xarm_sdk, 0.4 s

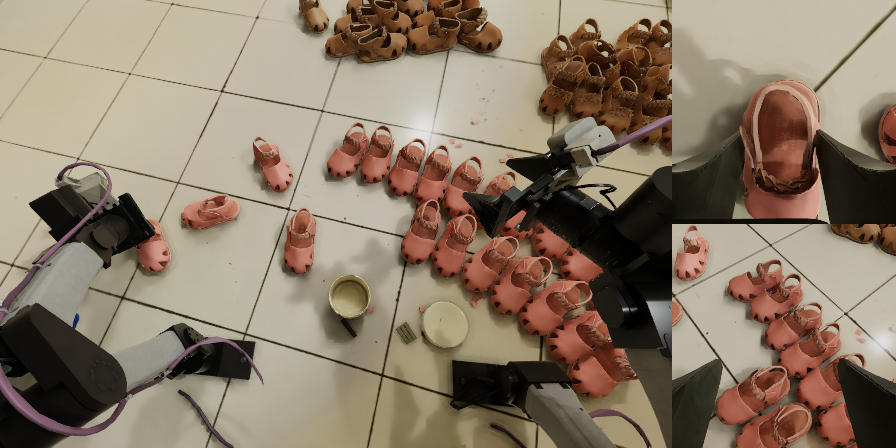R 303 -193 282, 75 62 -25, 65 -76 5, 87. L 249 505 51, 53 35 -78, 55 -83 0, 53. Camera 58 3 722, 34 7 -94, 9 -100 -4
right.set_servo_cartesian([303.3, -193.4, 282.3, 169.0, -75.2, 50.9])
right.set_gripper_position(850)
left.set_servo_cartesian([248.6, 505.0, 50.5, 179.9, -39.1, 33.5])
left.set_gripper_position(515)

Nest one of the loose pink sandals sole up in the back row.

right.set_servo_cartesian([302.4, -128.5, 268.4, 96.8, -79.5, 139.5])
left.set_servo_cartesian([261.2, 494.1, 148.6, 171.6, -30.8, 37.8])
left.set_gripper_position(118)
